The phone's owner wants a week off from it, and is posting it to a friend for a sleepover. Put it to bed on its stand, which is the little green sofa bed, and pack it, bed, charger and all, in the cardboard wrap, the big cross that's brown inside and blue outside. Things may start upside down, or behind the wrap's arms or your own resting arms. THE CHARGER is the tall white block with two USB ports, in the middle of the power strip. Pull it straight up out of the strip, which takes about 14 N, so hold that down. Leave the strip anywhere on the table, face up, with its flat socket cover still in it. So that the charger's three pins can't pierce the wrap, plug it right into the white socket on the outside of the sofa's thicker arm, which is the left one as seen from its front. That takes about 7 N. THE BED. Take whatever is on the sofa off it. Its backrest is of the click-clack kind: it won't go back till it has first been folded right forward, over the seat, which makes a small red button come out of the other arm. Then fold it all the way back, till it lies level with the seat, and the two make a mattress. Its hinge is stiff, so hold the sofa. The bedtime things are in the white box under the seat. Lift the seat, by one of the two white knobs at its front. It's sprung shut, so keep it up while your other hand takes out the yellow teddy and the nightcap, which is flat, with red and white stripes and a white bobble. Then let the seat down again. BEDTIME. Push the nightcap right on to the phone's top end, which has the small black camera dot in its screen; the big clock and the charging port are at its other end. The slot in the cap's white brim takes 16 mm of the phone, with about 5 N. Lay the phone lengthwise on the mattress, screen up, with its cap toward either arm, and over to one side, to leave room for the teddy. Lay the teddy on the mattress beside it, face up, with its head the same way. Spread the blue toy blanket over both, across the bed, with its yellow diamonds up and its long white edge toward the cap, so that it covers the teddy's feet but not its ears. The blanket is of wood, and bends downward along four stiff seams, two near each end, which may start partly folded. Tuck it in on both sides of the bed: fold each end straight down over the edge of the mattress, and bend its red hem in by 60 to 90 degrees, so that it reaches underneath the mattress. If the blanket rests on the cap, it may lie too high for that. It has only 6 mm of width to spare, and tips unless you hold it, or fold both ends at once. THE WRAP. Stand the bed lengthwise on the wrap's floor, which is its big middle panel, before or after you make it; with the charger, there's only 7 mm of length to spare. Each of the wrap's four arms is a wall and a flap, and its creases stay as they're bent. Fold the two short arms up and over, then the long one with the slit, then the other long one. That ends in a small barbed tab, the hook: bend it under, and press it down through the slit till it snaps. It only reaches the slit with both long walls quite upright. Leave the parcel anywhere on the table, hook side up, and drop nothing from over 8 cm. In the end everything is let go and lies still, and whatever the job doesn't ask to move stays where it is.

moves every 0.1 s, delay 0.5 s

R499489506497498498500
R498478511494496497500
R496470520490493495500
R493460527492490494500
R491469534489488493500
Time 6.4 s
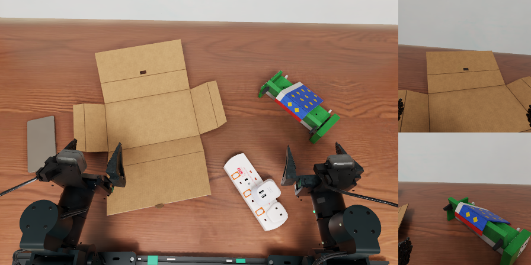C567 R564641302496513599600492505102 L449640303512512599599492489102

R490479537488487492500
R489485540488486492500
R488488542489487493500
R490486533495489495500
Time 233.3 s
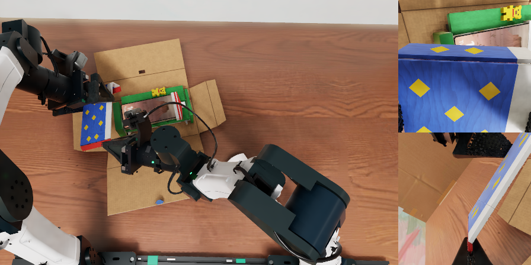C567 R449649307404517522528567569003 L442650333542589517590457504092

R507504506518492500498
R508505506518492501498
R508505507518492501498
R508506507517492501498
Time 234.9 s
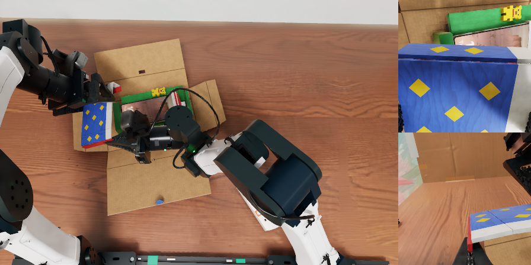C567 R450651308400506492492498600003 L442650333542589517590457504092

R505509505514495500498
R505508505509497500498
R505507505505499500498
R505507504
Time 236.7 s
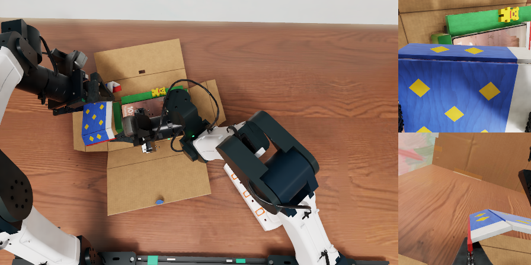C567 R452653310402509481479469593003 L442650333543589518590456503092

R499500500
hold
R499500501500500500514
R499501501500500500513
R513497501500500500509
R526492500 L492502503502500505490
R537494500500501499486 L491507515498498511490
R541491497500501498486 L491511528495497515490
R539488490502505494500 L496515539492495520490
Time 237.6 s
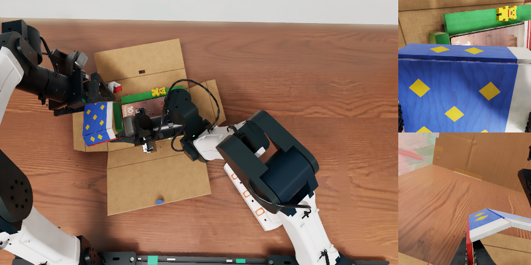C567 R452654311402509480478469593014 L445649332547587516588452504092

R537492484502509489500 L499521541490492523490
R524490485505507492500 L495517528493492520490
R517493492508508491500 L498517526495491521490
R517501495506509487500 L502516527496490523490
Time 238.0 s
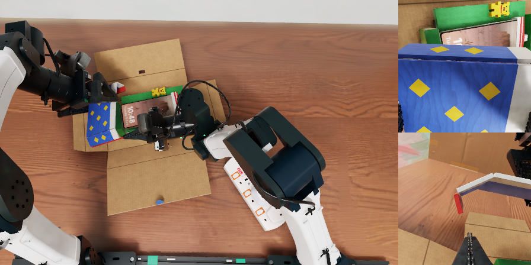C567 R462657314402511486483472594000 L446649335545588515588454504091

R515501495506508489500 L501516526497491521490
R509495499510507490500 L507519522497491521490
R505494500509506488500 L509519522499490522490
R503493499509505489500 L506516522501491521490
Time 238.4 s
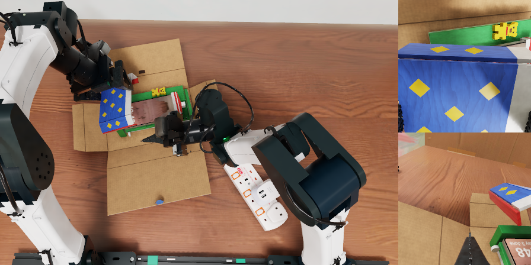C567 R471657311403523493487476596000 L452654344533594508594466511091

R501492503511504487500 L504519517499492519490
R499494504511503483500 L499521515498493518490
R495497507511502481500 L492521511497495515490
R492498511513500481500 L489520508496497512490
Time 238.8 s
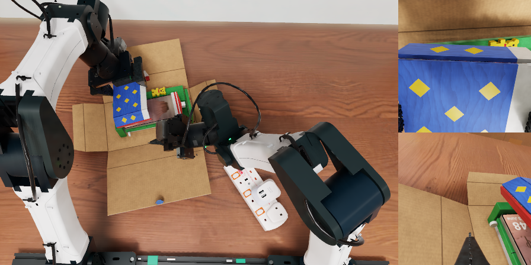C567 R476661311408539501492477597000 L460658349519598505597481517091

R492493509512499487500 L486512508499498510490
R492499508509499489500 L486507511501499509490
R494506504505498489500 L486504511502499509490
R493510503503498489500 L486504511503500509490
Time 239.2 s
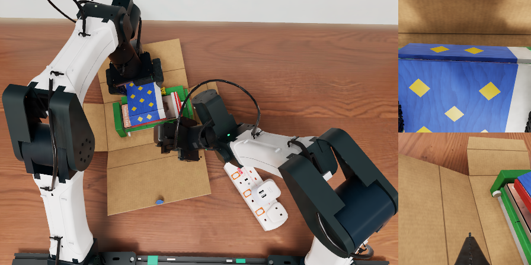C567 R478667312419559506491478597000 L467664351509600501597491521091

R493508501503498490500 L486505510503500509490
R492505500503497492500 L486505509502500509490
R493500498502497495500 L486505508502500508490
R493500498501497496500 L486505508502500508490
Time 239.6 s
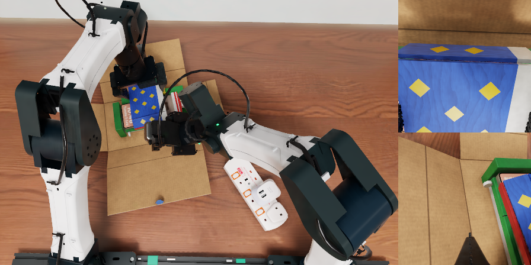C567 R477667316429570512488472595000 L467666350508600497597493522092

R493500498501498495500 L486505508502500508490
R492501499501497494500 L486505508502500508490
R492500498501497495500 L486505508502500508490
R493498497501497497500 L488505508502500508490
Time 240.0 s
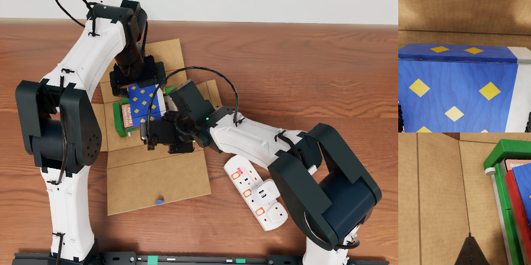C567 R476671318436576513484471595000 L467666351508600497597493522092

R494497495 L490504507502500506490
R494497493 L493501506502500504490
R494497492 L495499505502500503490
R494497492 L496499505
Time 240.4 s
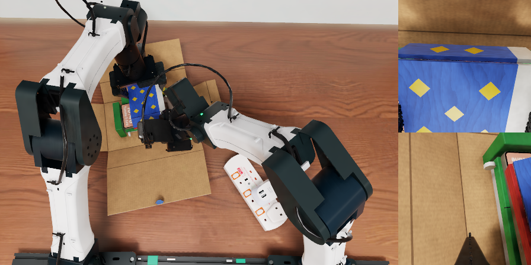C567 R476672320441580513482472594000 L466666351506600497597495522092

R494497492 L496499505
R494496491 L496499505
R494496491 L496500504
R494496491 L496500504
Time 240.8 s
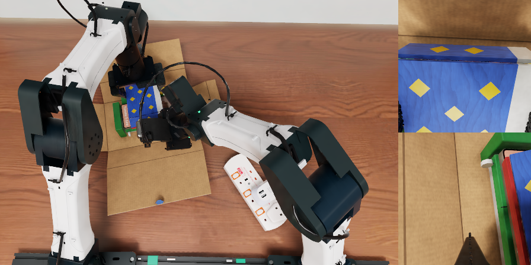C567 R476673320442580513482471594000 L464668351502600498598498522092

R494496492 L497500504
R494496492 L497500504
R494496494 L496500504
R495496495 L496500504
R495496495 L496500504
R495496495 L497500504
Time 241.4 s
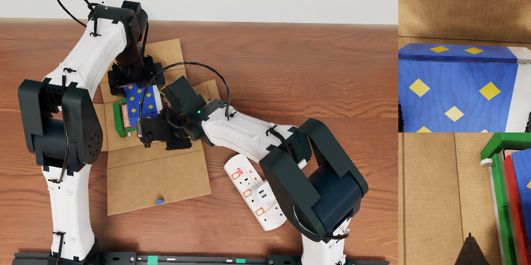C567 R476673320443581513482472594000 L464667352502600498598499522092

R495496495 L497500504
R496496496 L496500504
R498497497 L496500504
R499497499 L496500504
R499497499 L497500504
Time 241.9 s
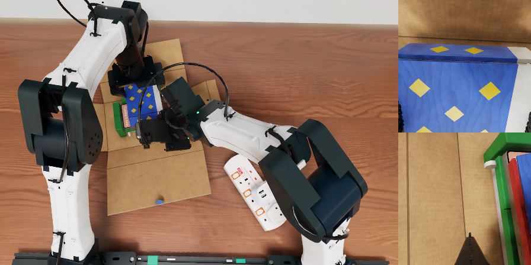C567 R475673319442581512481472594000 L464667352502600498598499522092

R499497499 L497500504
R499497499 L497500503
R499497499 L497500503
R499498499 L498500503
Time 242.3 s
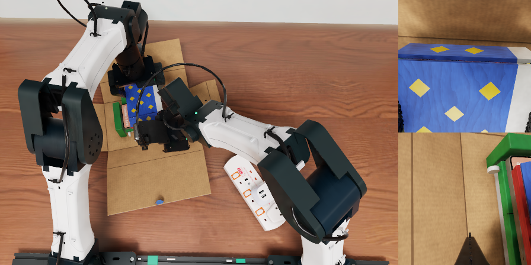C567 R474672319442581512480472594000 L464667352502600498598499522092

R499497499 L498500503
R499498499 L499504505499500500490
R499498499 L500508508498500499490
R499498499 L500515503496500499490
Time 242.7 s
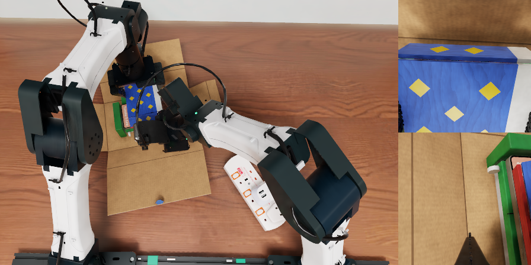C567 R474672318442581512480472594000 L464667352501600498598499522092

R499498499 L500520496495500499490
R500498500 L501510494498500499490
R500497500 L502502493500500498490
R500498500 L501502494499500499490
R500498500 L501499496
R500498500 L501496498
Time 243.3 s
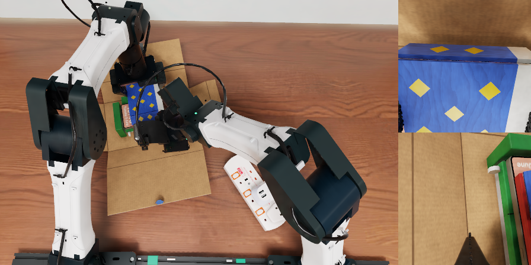C567 R474672318442581512480472594000 L464671354501600496598500522092

R500498500 L501496498
R500498500 L501496498500500500514
R500498500 L501496498500500500512
R500498500 L500496498500500499509
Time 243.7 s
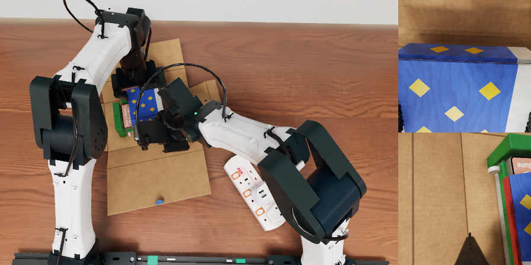C567 R474672318442581512480472594000 L464674353501600495598500522092

L500496498
L501496498
L501496498
L500496498
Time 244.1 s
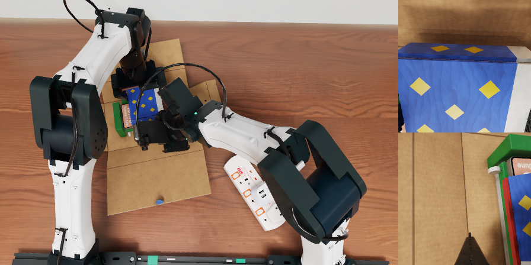C567 R474672318442581511480472594000 L464674353501600495598500522102

L500496498
L501484497506500498500
L502472496511500497500
R495500502501500501500 L498465497512506494460
R490502503501500502500 L495460502513512491460
R486506504 L497473506509519489460
R484512504 L496487505504522488460
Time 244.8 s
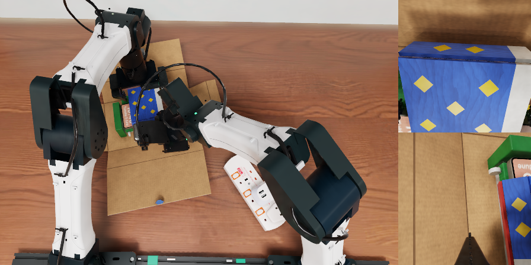C567 R474672318442581511480472594000 L464675353501600496598500522102

R485520502498500499500 L499493506503525488460
R488526501497500497500 L502494508504527487469
R492521500497501497500 L502498508504528487484
R496516500498501498500 L502501507505528487500
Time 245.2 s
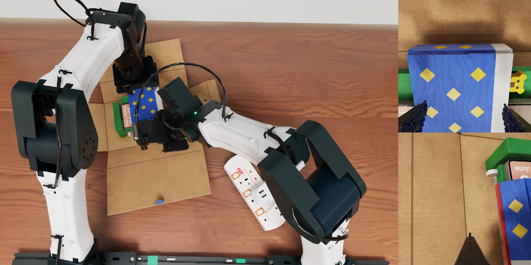C567 R473671319440579513480470593000 L464667354507599507599492514050

R498513500498502498500 L502500508507527486500
R499513500498502498500 L503499507508527486500
R499513500498502498500 L503498507509527486500
R499513500498502498500 L503499507510527486500
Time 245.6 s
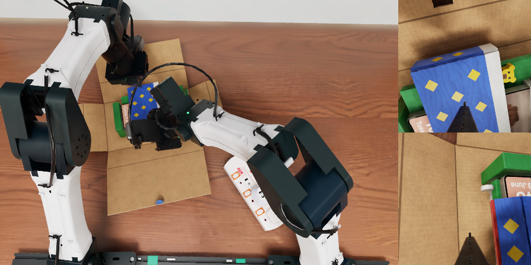C567 R468674320440579512478470593000 L463665356519598507598481490000

R499513500498502498500 L503499508512526485500
R499513500498502498500 L503499508513525485500
R500511500498502498500 L503498509514524485500
R500507501 L504498510516524485500
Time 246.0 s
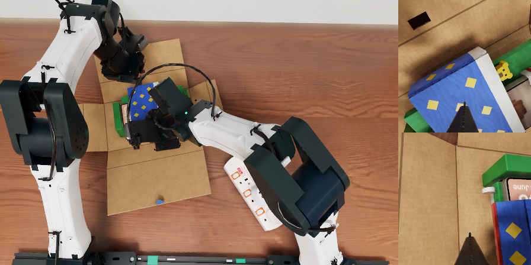C567 R468673320440579512478470593000 L463666359532595506590472465000

R500503502 L504498511517524485500
R499501502 L503498511519523485500
L503498512520522485500
L503499510520521485500
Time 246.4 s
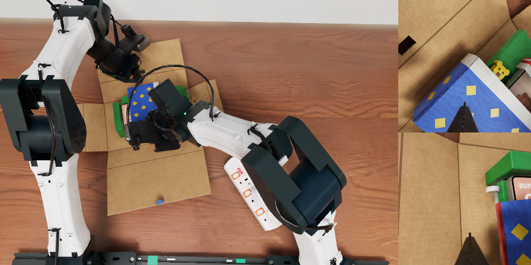C567 R468676319441580510478472593000 L462667361544589506575467443000

L503500509520521485500
L503500510521520486500
L503502510521519485500
L504503508520518486500
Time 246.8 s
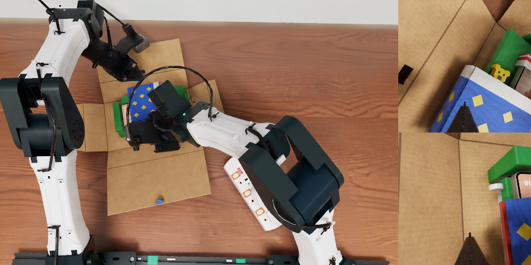C567 R468676320441580510478472594000 L462668364556582509557469423000

L504501506515514488500
L504500504510509491500
L503499503505505493500
L503501501501503494500
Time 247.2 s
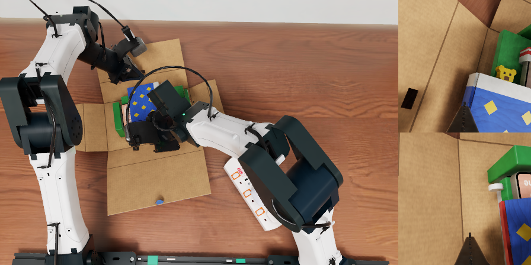C567 R468677320442581511479472594000 L462671366567574510538478410000

L503503501499502495500
L503505500499502496500
L503503500500501496500
L503500500500501496500
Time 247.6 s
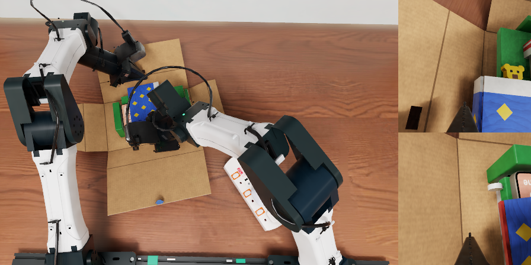C567 R468677320442580511479472594000 L463673367572569510526486405000

L503498500500501496500
L503498500501501496500
L503498500501501496500
L503498499500501496500
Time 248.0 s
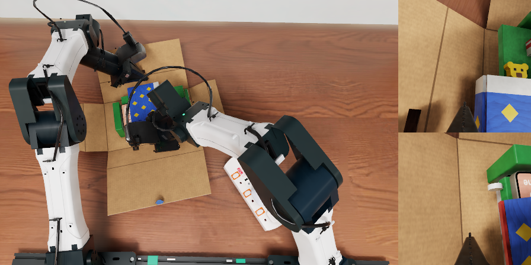C567 R468677320442581511479472594000 L463675367573568507525484405000

L503498499500501496500
L503498500501501496500
L503498500501500496500
L503498500500500496500
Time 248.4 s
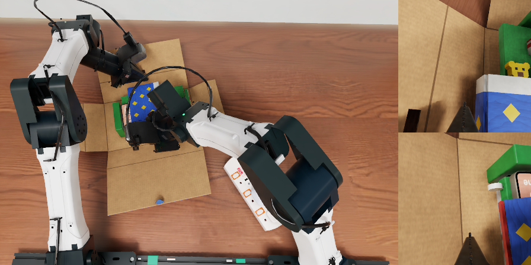C567 R468677320442581511479472594000 L463675367573568507525484404000

L503498499500500496500
L503498499500500496500
L503498498500500496500
L503498498500500496500
L503498498500500496500
L503498498499500496500
L503498498499500496500
L503498498499500496500
L503498498500500496500
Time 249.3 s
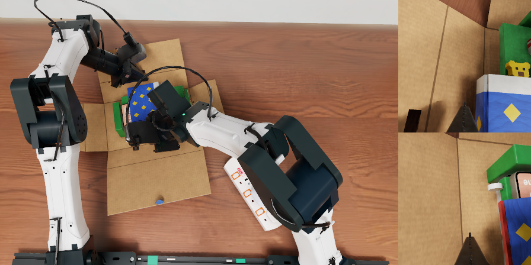C567 R468677320442581511479472594000 L463676367573568507524484404000

L503498499500500496500
L503498498499500496500
L503498498499500496500
L503498498499500496500
L503498498500500496500
L503498499500500496500
L503498498499500496500
L499498498499502498500
L495498499500504500500
L491503500501506502500
L487508500501506504500
L486511498500506505500
L485511497500505505500
L489506496502504503500
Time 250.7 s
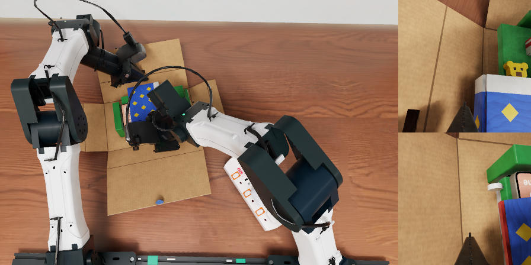C567 R468677320442580511479472594000 L463675367573568505523482404000

L493501495503502501500
R501501502 L496501492
R502502504 L498493492
R503503507499501500500 L499482495504501499500
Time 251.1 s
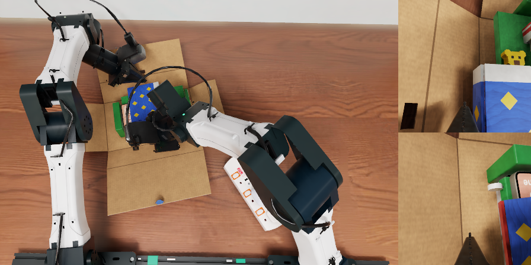C567 R468677320442580511479472594000 L461677366569572499518481404000

R504503509 L499482494504500499500
R503502507 L500484494504500499500
R504501507499501500500 L501484494503500499500
R506501511500502500500 L502486494502501499500
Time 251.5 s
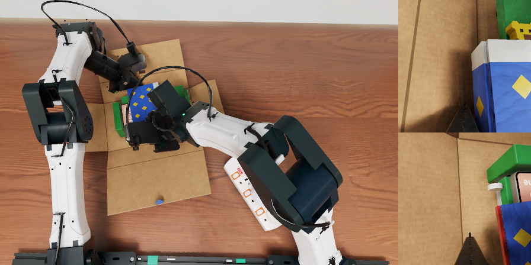C567 R468677320442581511479472594000 L460683363568573496517480404000

R507501514501503499500 L504489493500501499500
R509501515502503499500 L505491493
R509501515502503499500 L505492493500501499500
R507502513502503499500 L504488495
